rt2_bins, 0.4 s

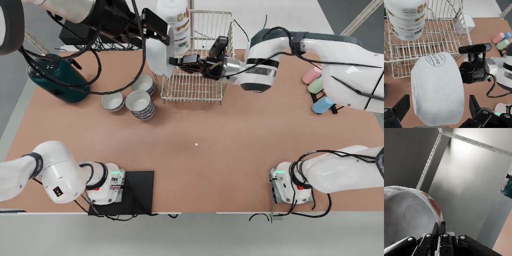R 346 89 535, 4 97 22, 41 19 -89, 7. L 296 119 646, 38 -44 -82, -31 -89 33, 89. Camera -55 18 936, 36 1 -93, -1 -100 -2

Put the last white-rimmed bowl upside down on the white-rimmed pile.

0 128 128 128 128 128 128 255 128 129 128 128 128 128 11
